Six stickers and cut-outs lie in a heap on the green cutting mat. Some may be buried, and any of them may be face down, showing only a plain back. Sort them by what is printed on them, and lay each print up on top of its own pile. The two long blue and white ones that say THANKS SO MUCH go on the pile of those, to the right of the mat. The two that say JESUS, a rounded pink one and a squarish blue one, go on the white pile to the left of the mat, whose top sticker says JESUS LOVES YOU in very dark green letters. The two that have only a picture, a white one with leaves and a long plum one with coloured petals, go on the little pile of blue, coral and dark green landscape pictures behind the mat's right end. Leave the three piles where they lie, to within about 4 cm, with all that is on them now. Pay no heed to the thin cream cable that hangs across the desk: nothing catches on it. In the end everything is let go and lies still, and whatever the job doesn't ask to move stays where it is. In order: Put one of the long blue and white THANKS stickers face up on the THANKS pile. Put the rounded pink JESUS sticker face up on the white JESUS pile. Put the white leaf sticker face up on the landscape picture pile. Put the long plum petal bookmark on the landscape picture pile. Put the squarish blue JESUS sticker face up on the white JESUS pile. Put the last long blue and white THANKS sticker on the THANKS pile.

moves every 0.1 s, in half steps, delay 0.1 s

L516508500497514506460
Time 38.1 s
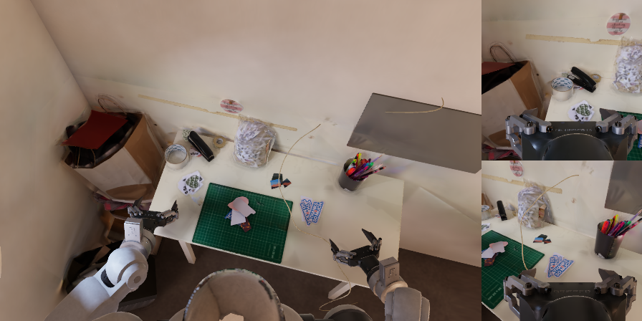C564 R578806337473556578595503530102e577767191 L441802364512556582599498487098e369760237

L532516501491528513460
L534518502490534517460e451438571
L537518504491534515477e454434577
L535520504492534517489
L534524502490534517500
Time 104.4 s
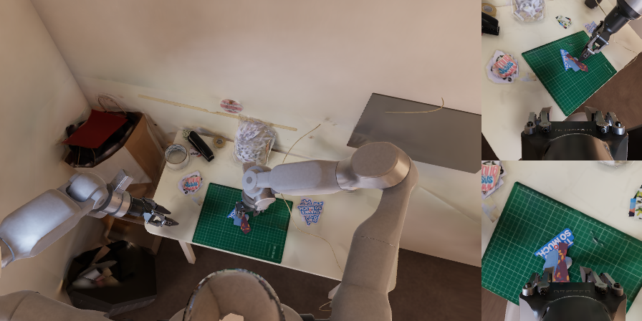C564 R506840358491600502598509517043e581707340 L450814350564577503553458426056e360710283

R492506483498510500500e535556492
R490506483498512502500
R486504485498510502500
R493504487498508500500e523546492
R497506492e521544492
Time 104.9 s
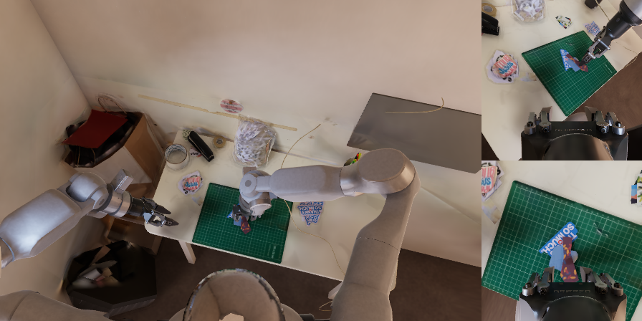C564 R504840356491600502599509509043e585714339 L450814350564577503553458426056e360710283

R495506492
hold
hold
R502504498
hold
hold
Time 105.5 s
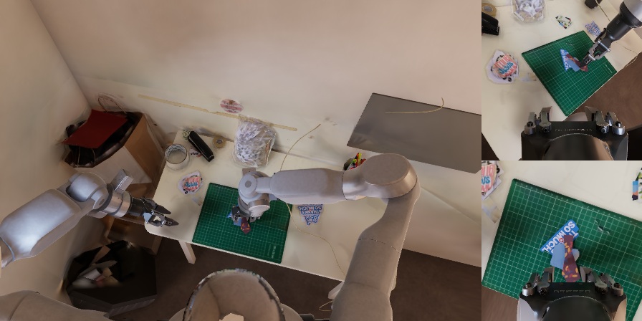C564 R504841355491600502599509509043e587719339 L450814350564577503553458426056e360710283

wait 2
R502506500
R502510500
R502512500e521542488
R504512500e527554485
R500514496
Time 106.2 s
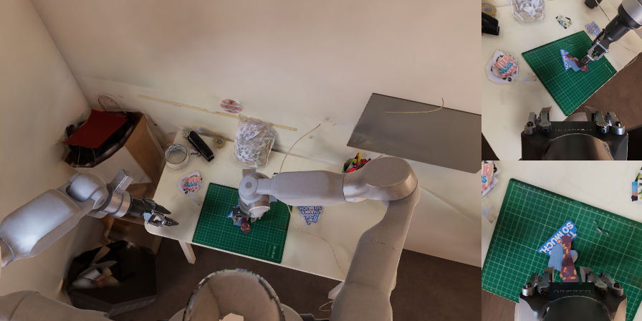C564 R505843355491600502599509509043e589724337 L450814350564577503553458426056e360710283

R498510500500502502500
R500508500e513532489
R500506500e517540486
R498506496
R496504498
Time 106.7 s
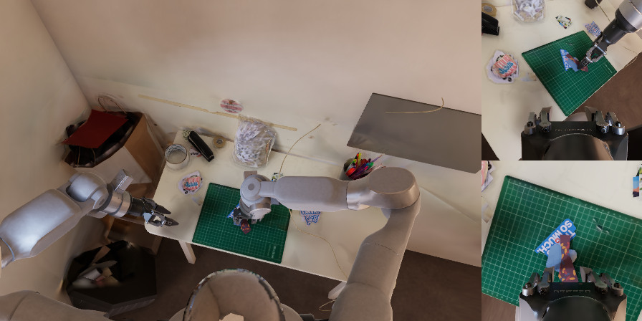C564 R505845355490600502599509508043e592732335 L450814350564577503553458426056e360710283

R498506502
R500508500e509532489
R500500500
R500500500500500500500
hold
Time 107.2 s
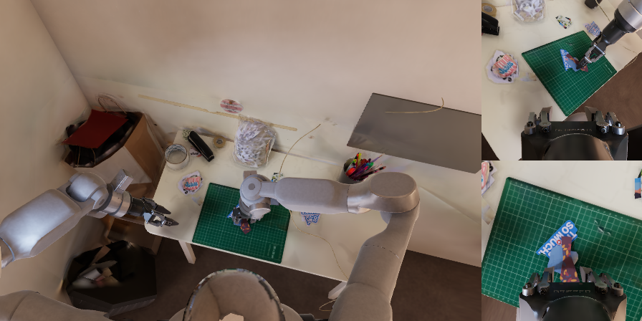C564 R504845356490599503599509508043e593735334 L450814350564577503553458426056e360710283

hold
R500502498500500500490
R500502498500500500490e498502500
R500504498500500500484
R498504498500500500489
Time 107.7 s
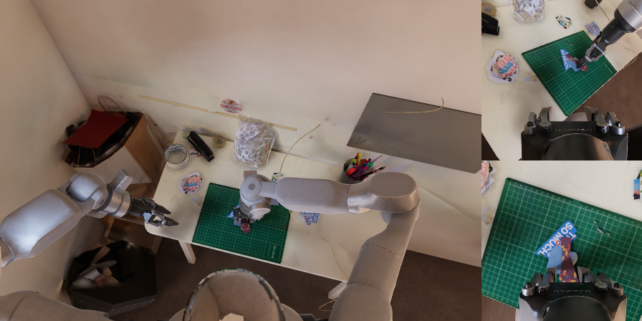C564 R504845356490599504599509508029e593736334 L450814350564577503553458426056e360710283

R500504498500500500480
R500502498500500500485e507526489
R500502498500500500486e507526489
R500504496498500500486
R502502498498500500486
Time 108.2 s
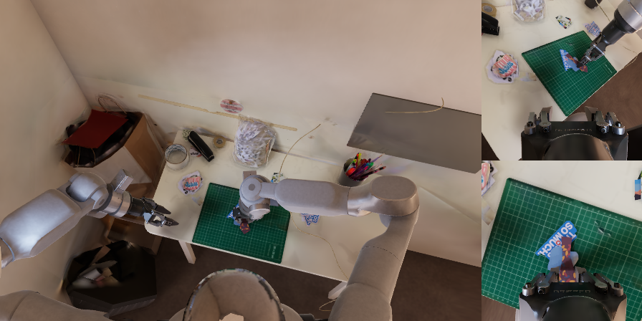C564 R504845356490599504599509509026e594737333 L450814350564577503553458426056e360710283

hold
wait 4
R504478500500496498490
R506452503500492498490
R526436536502484498490
R543436564502480498490e527472491
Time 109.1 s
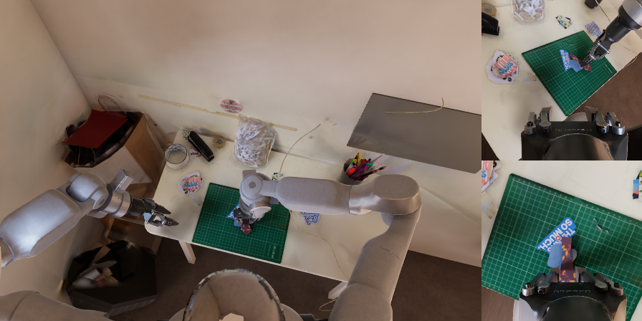C564 R506839356492600501598508516026e595735333 L450814350564577503553458426056e360710283

R552460577504484496490e523482490
R550480573504486498490
R549488567502486498490
R537490548502492498490
R537492550504492498490
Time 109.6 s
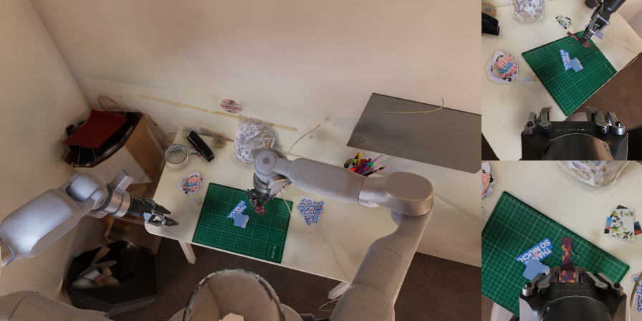C564 R517835370492600499595507530026e594722333 L450814350564577503553458426056e360710283

R544494556502486496490
R568488577505484489490e395314537
R557488562507490489490
R554494557505490491490
R544502552502486496490
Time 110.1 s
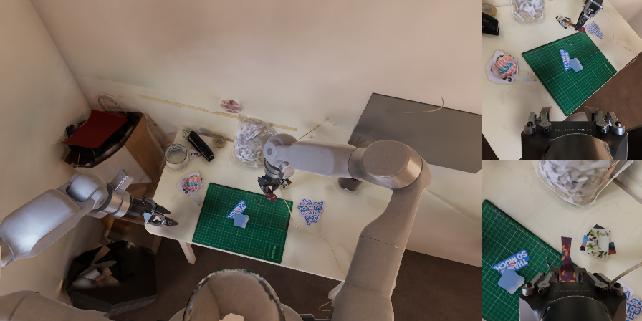C564 R526835380494600498592506539026e581699339 L450814350564577503553458426056e360710283

R555498565505484491490
R546506556503488494490
R532516539502490496490e461502510
R523518530502492496490
R516518518502492498490
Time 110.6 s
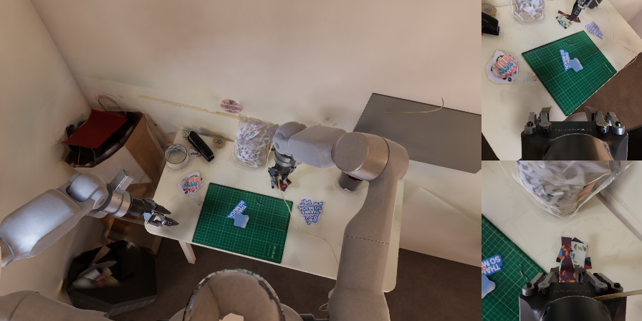C564 R535837391498600500587502549026e568693341 L450814350564577503553458426056e360710283

R507512511
R503512506e483506506
R500516502500498498490e481508506
R502516500
R500514500
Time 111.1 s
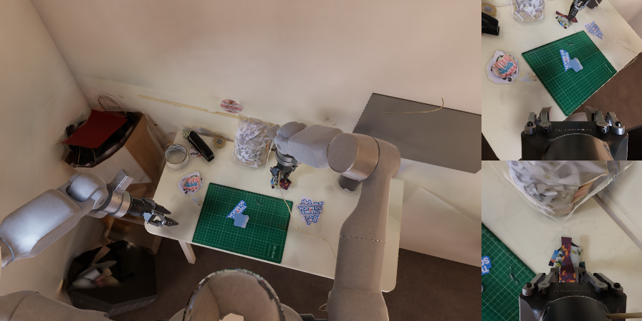C564 R537841392499600500586501551026e566696342 L450814350564577503553458426056e360710283

R498514502500498500490
R498514502
R498512500500498500490
R498506500
R496502500e488500501
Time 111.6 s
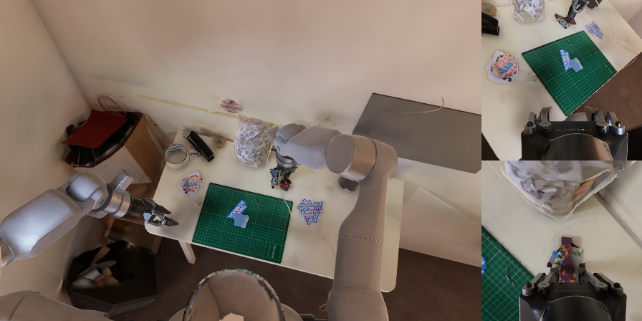C564 R537843392499600500585501552026e565698343 L450814350564577503553458426056e360710283

Re490498501
hold
hold
hold
R498498502500500500514
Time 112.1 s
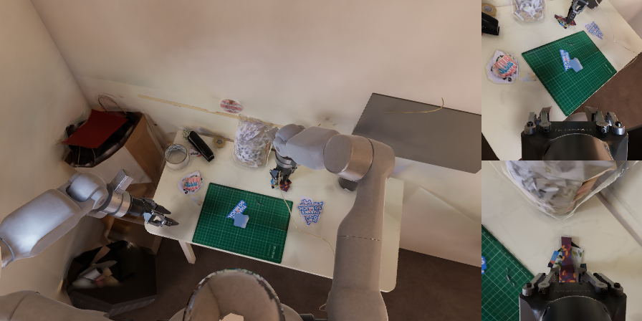C564 R537844392500600500585500552026e564698343 L450814350564577503553458426056e360710283

R500498502500500500513
R500500502500498500510
R498500500
hold
hold
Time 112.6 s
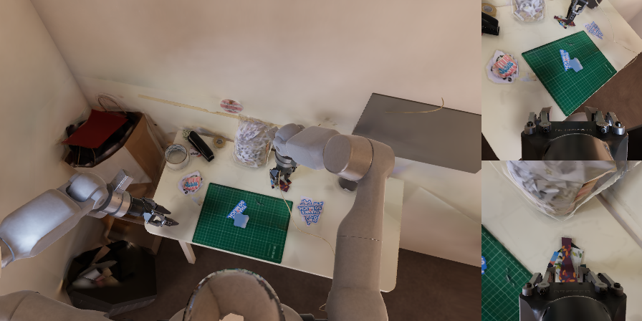C564 R536844392500600500585500553037e564696342 L450814350564577503553458426056e360710283

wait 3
R500476498500494500500
R497452494500490500500
R478450478502480502500
R459464458502470502500
R464482460498478502500
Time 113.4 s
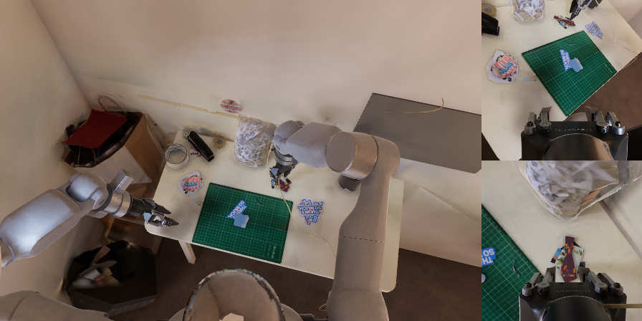C564 R534836389500600501577499564037e563691341 L450814350564577503553458426056e360710283

R459494458498478502524
R457502454500474502524
R453504451500476502517
R453506451500476502500
R450510449500474500500
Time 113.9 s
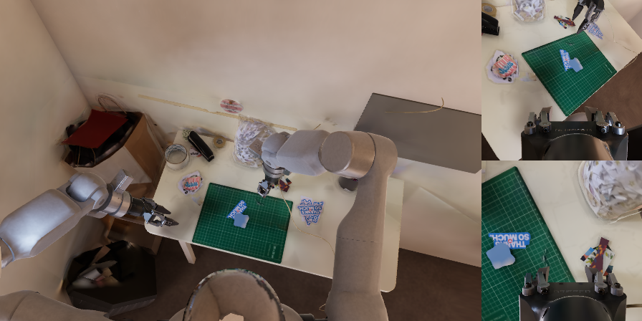C564 R524836379498600501563500578061e560687340 L450814350564577503553458426056e360710283

R453510451500476500500e496506502
R453510451500474502500e504510504
R450516443498474502500
R454516442498478502500
R459514452498480502500e497514506
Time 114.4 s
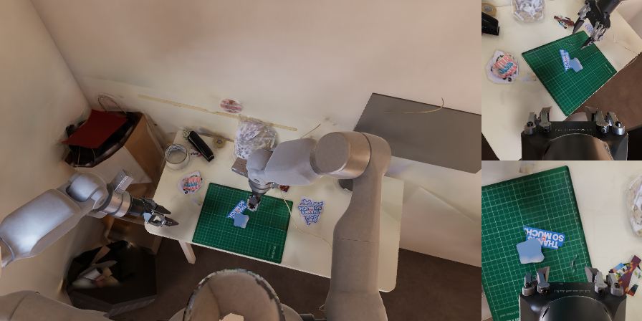C564 R512838367498600502543499590061e557688340 L450814350564577503553458426056e360710283

R468512461500482502500e505518506
R470512463498486502500
R477508468498488500500
R484506480498492500500
R486506481498494502500e508514503
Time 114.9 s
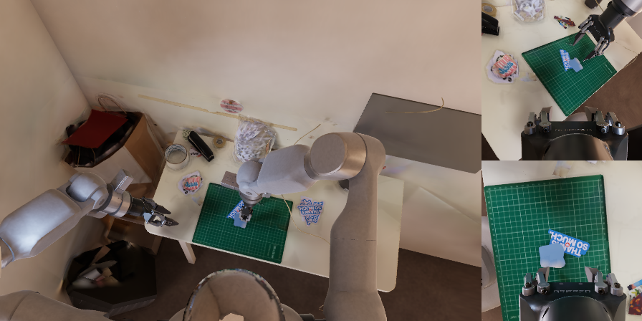C564 R507839362497600502533499594061e556689341 L450814350564577503553458426056e360710283

R486506481500494502500e511516505
R486508479498494500500
R486506479498494500500
R486506483
R488506483500494502500
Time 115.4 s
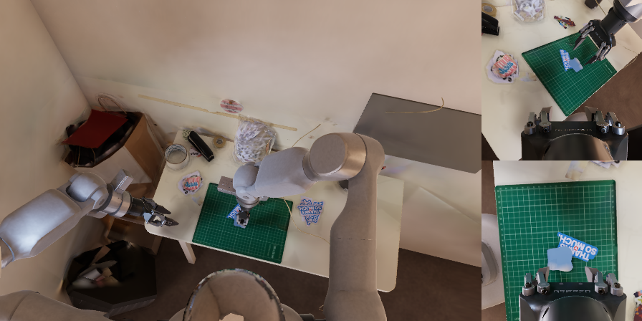C564 R505840360497600502530499595061e556691342 L450814350564577503553458426056e360710283

R488506483498494502500
R493504487
R495504490
R495504494e508510503
R495502494
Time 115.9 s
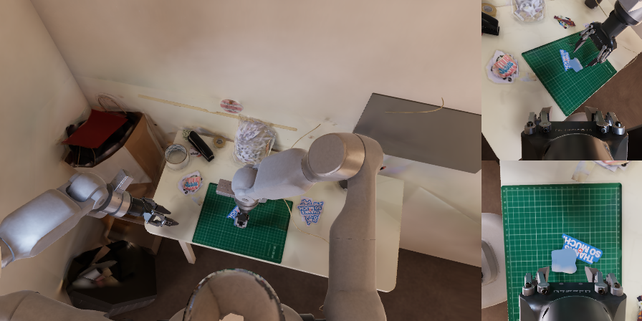C564 R504841358496600501527500596061e556691342 L450814350564577503553458426056e360710283

R498502496
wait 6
R502504500
R502510500
R502514500500498500500
R502514502
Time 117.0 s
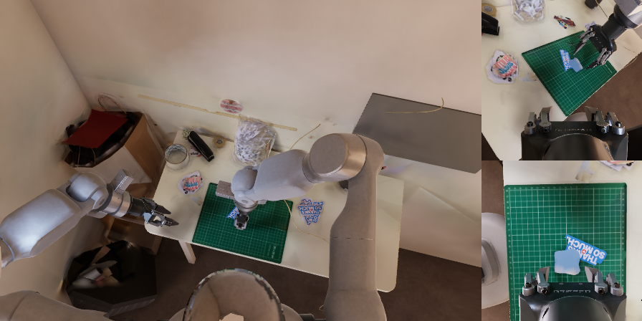C564 R503842357496600501527500596061e556693342 L450814350564577503553458426056e360710283

R502514500
R502514500
R502512502
R502508504
R500506504
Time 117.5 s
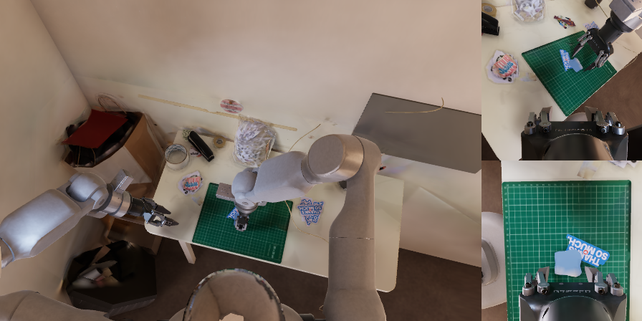C564 R504845357496600501527500596061e556695343 L450814350564577503553458426056e360710283

R502508504e506514503
R502508502e508514503
R500508500
R500500500
hold
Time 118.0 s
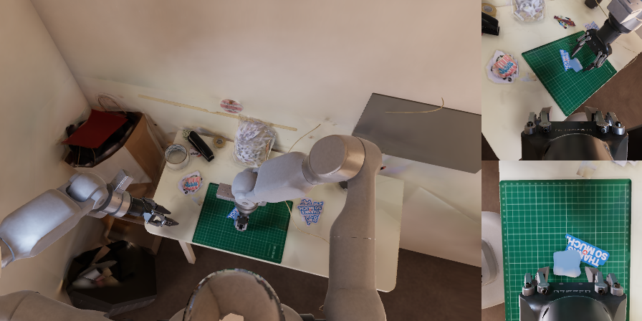C564 R504846358496600501527500596062e557697343 L450814350564577503553458426056e360710283

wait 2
R500500500500500500492
R500500500500500500492
R500502502500500500494
R500502504
R502502504
R502502504
R502502504500500500490
R502502504500500500491
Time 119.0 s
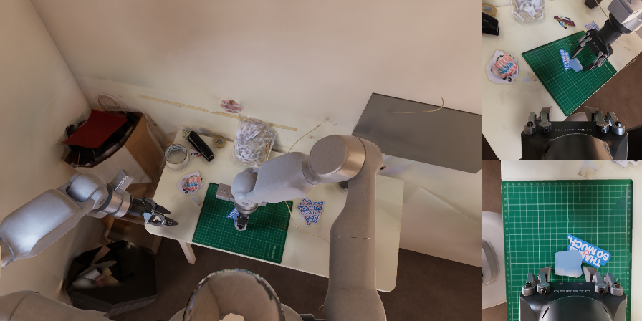C564 R504845357496600500526501596054e557697343 L450814350564577503553458426056e360710283

R502502504502500500479
R504500504502500500484
R504500504500500498488
R504500504500500498488
R504500504500500498488
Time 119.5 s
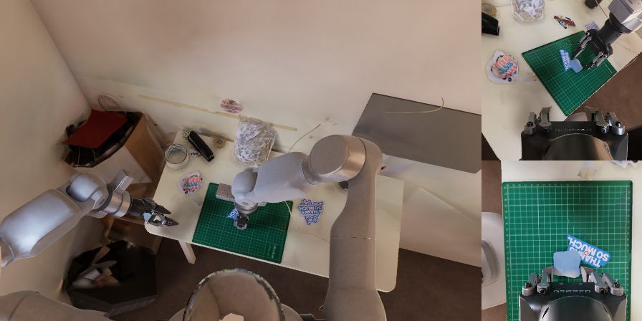C564 R503845357496600501526501596046e558696343 L450814350564577503553458426056e360710283

R504500504
R504500504
R504500504
R502500504
R502500504
R502500502
R502500502
R502476504503498512490 L515498505491496489516
R500454504504496524490 L529498509482492480516
R504446504503496534490 L529502513480490478511
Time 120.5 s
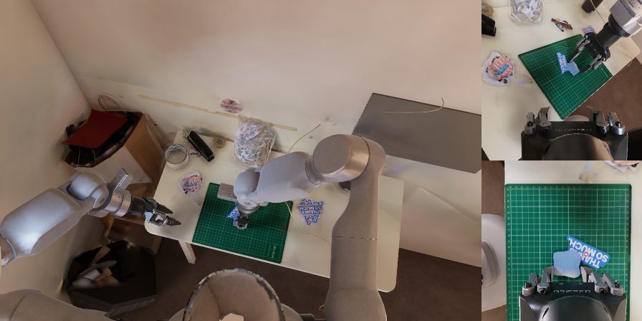C564 R503842358488599502524501597046e564695341 L454813350570572500551450431068e361710286

R500452502504496538490 L529500513478490480500
R504460500504496538490e615502468 L529500511478488480500
R500462500504496540490e611514466 L529500513478488478500
R498466498502496542490 L529502511478490478500e525508546
R499472494500496540490 L529502513480490478500e527508547
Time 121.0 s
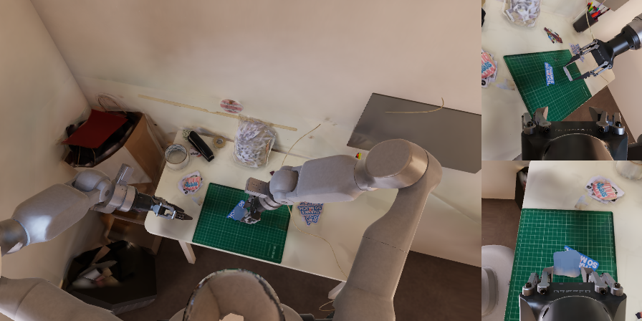C564 R502830359451587504517505598046e590695333 L464811353585553494543425449071e367714297

R504476498502496538490 L527502511480490478500
R502476502504496538490 L527506509478488478500
R504478504502496538490e571552465 L529504511478488480500
R504478504502496538490e567558465 L531500511478490478500
R501476508504496540490 L533498511478490478500
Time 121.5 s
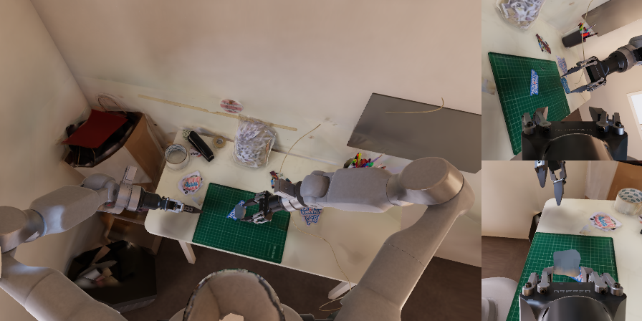C564 R502824358424565503509506599046e605705326 L473810356594533494530410469071e373720306

R501474508504496540490 L531502511478490478500
R503478508504496540490 L533500511478490478500
R503480508504496538490 L535502510478490478500e531532531
R503482508504496538490 L541500512478488478500e533532531
R503478510504496540490e523588473 L541504510478490478500
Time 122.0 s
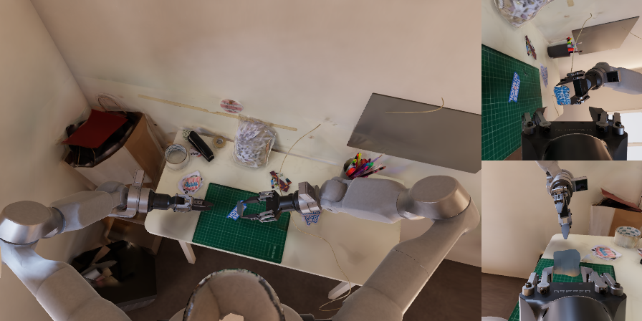C564 R501817358407537500502505600046e612718322 L482809359599514498514402488071e379729312

R505482510504496538490e523598467 L547504505478490478500
R505480514504498540490 L555502510480490480500
R503478512504498540490 L555498506487494487500
R503484508505496534490e502612458 L548500501493498495500
R501490510502498522490 L528500501
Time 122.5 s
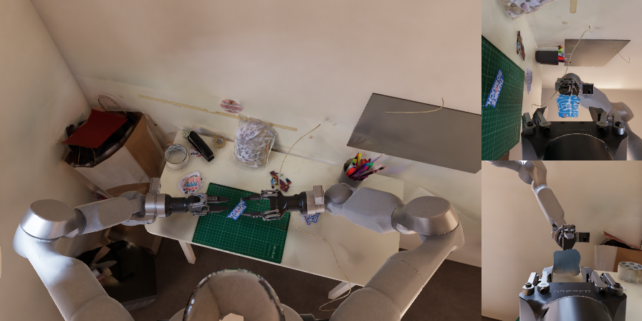C564 R501811358400504494494501600046e614738316 L494809361600501504501400503071e385737317

R504496516501504510490 L526500497
R501496510e506526479 L524502502
R498496502e509528475 L526500499
R502496504 L518500498e518496516
R502496502 L514500499e516494516
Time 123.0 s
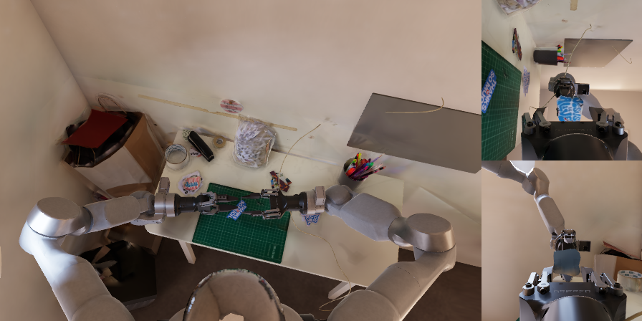C564 R501811360400500496496501600046e615749310 L501809361600500504500400504071e388737319

L512500497
Re507528473 L512500499
Re507534469 L512500501
L514500501
R502504498 L512500501
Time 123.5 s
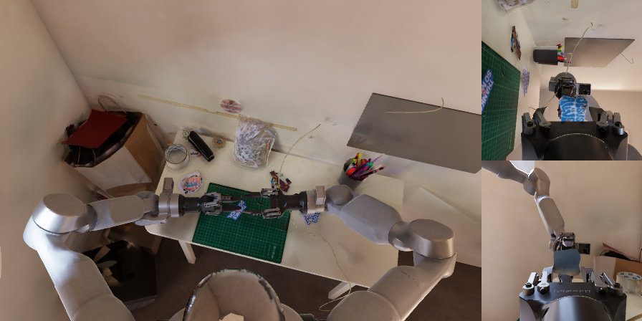C564 R501810360400499496496500600046e616752307 L503809361600500504500400503071e390737321

L508500499500500498460e511496509
Re502518484 L502500498500500498460e509496507
Re502518484 L498500500500500500470
R498496502 L496504502500500502486
L496504500500500502486
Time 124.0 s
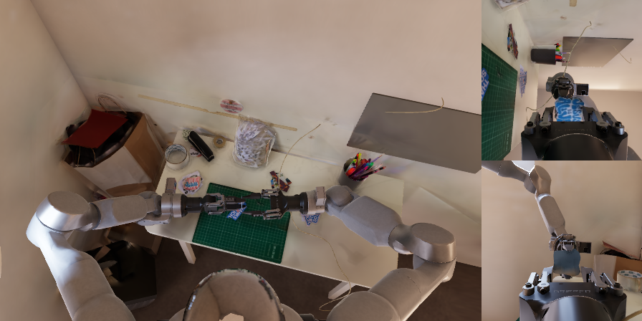C564 R501811360400500496496500600046e616754306 L505808361600499503499400504046e392736323

L498504500500500502486
L498504500
L498504500
L498504500
L498504500
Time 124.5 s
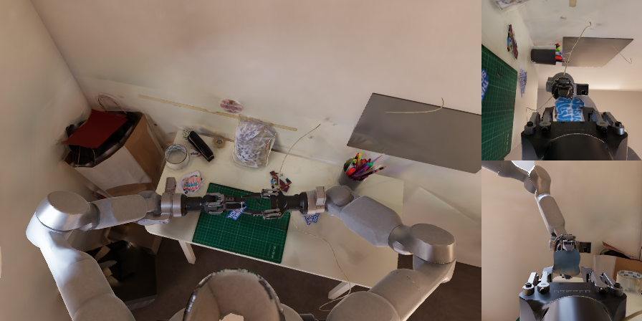C564 R501811360400500496496500600046e616754305 L504808361600499503499400503046e391736323

L498504500
L498504500
L498504500
L498504500
R500498500500500500515 L498504500
R500498500500500500515 L498504500
R500500500500500500512
R502504500 L504494500
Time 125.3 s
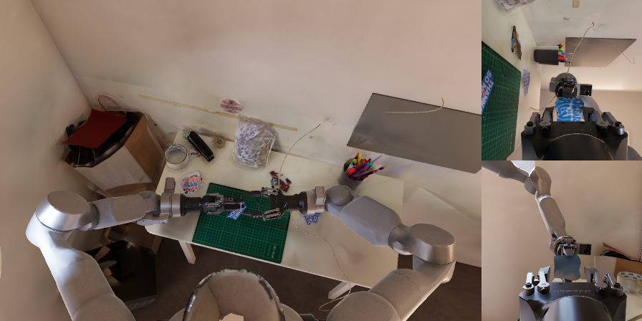C564 R501810360400499496496500600060e616754305 L504809361600501504501400503046e391736322

R502504500 L504494498
R502504500 L504494498
L502496498
hold
hold
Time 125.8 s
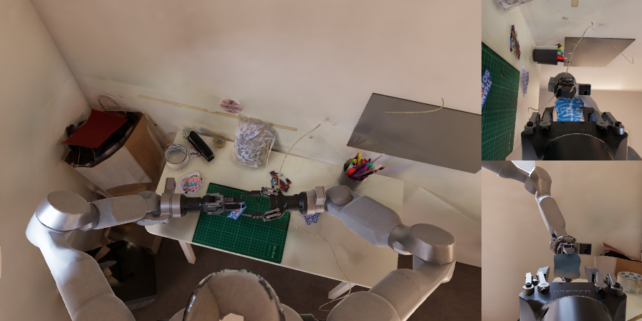C564 R502811360400499496496500600060e618753304 L503809361600500503500400504046e390734322

R528502501 L474502503500500504490
R555502502498500498500 L448506507501500510490
R573504503493504489500 L438512521500498522490
R575502502488508481500e547478445 L446518526499500530490
R556494500490506483500e539484448 L464508520498500524490
R552492497486508481500 L466514522499500528490
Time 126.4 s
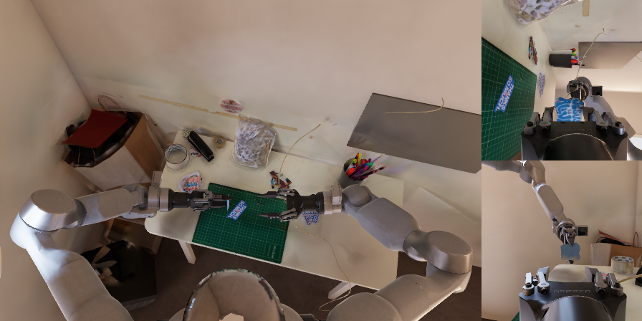C564 R517812360401510499500507600060e624748297 L492811366598518504517402503046e386726320

R557498488479508476500 L462522522498502536490
R566494493481510472500 L459516532500500538490e505428508
R558494494481510470500 L461518532500500540490e513428513
R552492493481510470500 L463524528500502540490
R550492493481510470500 L465520530500502540490
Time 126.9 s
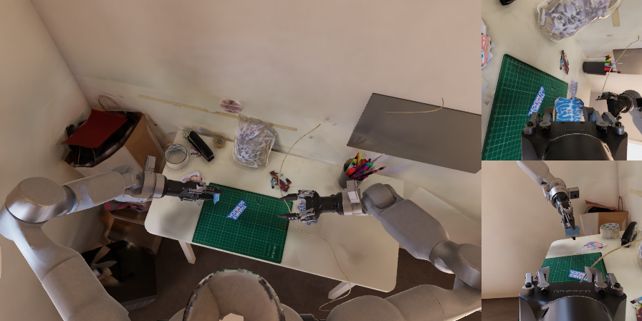C564 R534814358408538504516527595060e633737286 L482819374585553503553415504046e388710322

R552492493481510472500 L463522530498502540490
R550494493481508472500 L465518530498502540490
R552496493479510470500 L463520532500500540490
R550494495481510470500e509484473 L461520532500500540490
R550492495481510472500e508488477 L463522528498502540490
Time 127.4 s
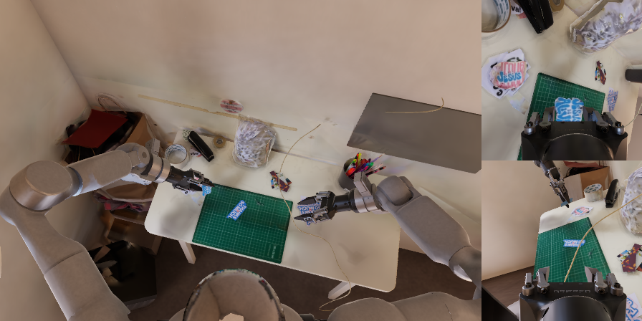C564 R548815356422563502534538586060e636729279 L473824381560580502580440505046e396700326

R548492495481510472500 L461522532498502540490
R548496493481508474500 L460520536500500540490e540486520
R540488500486508477500 L460522536500500542490e520510514
R522492502493504487500 L467526532500500540490
R502490504 L473530529500502536490
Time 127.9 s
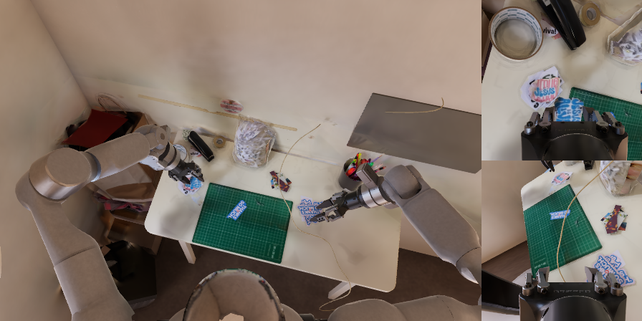C564 R558815354435576498547542578060e637727277 L464830388529596501596471504046e403699330

R496494502 L486518518500500520490
R496494502 L490518515500500518490e503544508
R496494502 L485526514498500522490e507550511
R496494502 L487530511498498520490
R496496502 L491520511499498514490
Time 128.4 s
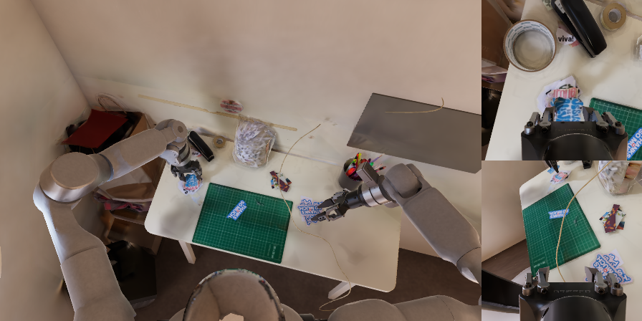C564 R558815354435576498547542578060e637726277 L460837392508600500600492504046e405710333

R498496502 L495516509501500508490
Re501488506 L496516502501500506490
Re501486506 L496516500501500506490
L496516500499500506490e498534500
L494516501499500506490e494542499
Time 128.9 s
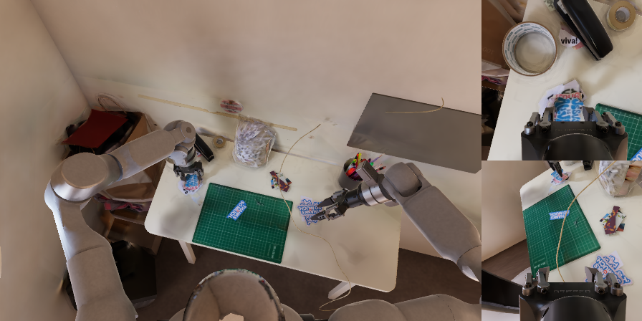C564 R558814355435576498546542578060e637725278 L459841393502600500600498504046e408715334

L498516498498498504490
R500504496 L496510500
L498506502
L498504500e496514498
Le496512498
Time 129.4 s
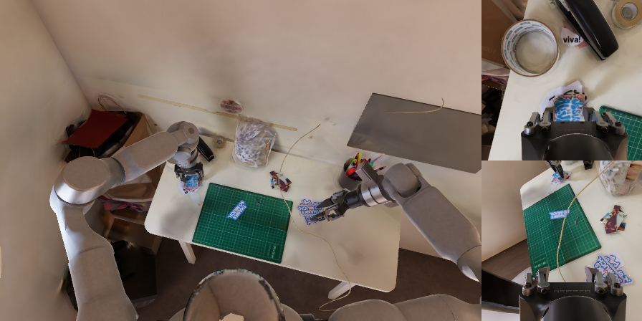C564 R558814354435576498546542578060e637725278 L459842393501600500600499505046e408719334

L498502498
L496502498
L496502498
hold
R481508506493514495486 L498500500500500502514
R461518510489530489486 L498500500500500502513
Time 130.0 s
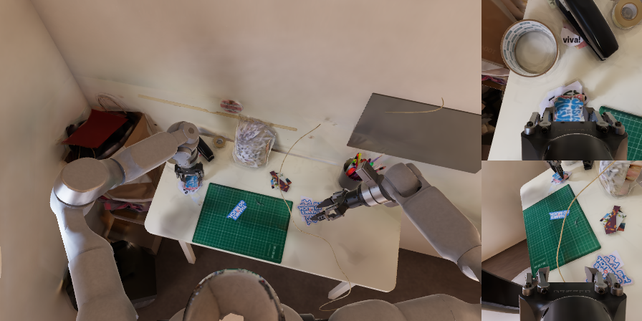C564 R557815356437577500551542575057e637723280 L459842393501600500600499505048e407720334

R444522504487532487490 L500500500500500500510
R446524500487530487500 Le489520495
R452524505488532483500 L500476498504506496500e475498489
R452524501486530483500 L503454494505512491500
R448522499487530487500 L498438482509522485500
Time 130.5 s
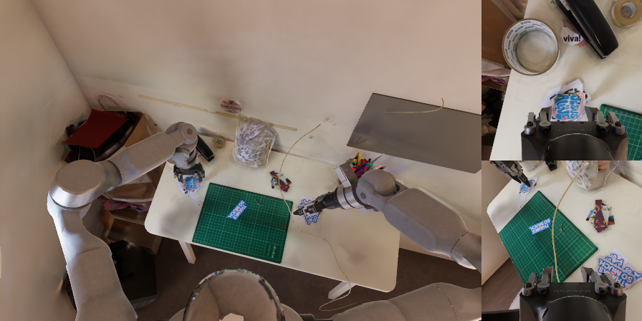C564 R543821359449585510578542546047e633715291 L459837392506600503600494499057e401716330

R448522501487532487500 L497440468510528481500e455406469
R446524502487530487500e467484568 L485454449510528483500
R444526500487530487500e458482579 L492462443510528481500
R448524503488530485500 L496470438508530479500e434468445
R448522503489530487500 L496470438510530479500e440470444
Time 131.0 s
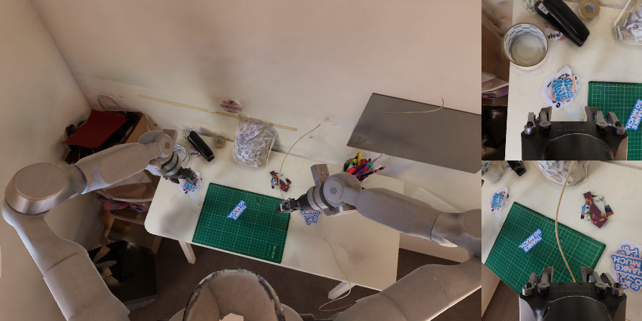C564 R533826361462591514592536517047e625713305 L456827382523597508595480475057e388704321

R444524504487530487500 L494472440510528479500
R444528504487532487500 L494476438510528479500
R445526508489532487500 L494474440510528479500
R446526506487532487500e444548558 L496472442512526479500e458482442
R445526508487532489500e445566550 L494472446512526479500e466476447
